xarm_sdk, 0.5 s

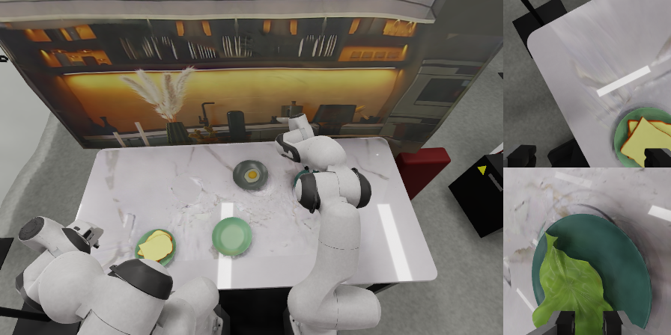R 625 -291 81, -43 -24 -87, 78 38 -50, 19. L 206 583 244, 0 0 -100, 87 -50 0, 78. Camera -94 -4 1219, 55 -1 -84, -5 -100 -2
right.set_servo_cartesian([625.3, -290.5, 80.6, -150.3, 1.5, 116.9])
right.set_gripper_position(212)
left.set_servo_cartesian([205.5, 582.6, 244.3, 179.9, -0.1, 60.3])
left.set_gripper_position(850)

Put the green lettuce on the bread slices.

right.set_servo_cartesian([623.9, -276.9, 85.6, -152.1, -0.1, 133.4])
right.set_gripper_position(235)
left.set_servo_cartesian([205.6, 582.4, 244.2, 179.9, -0.2, 60.4])
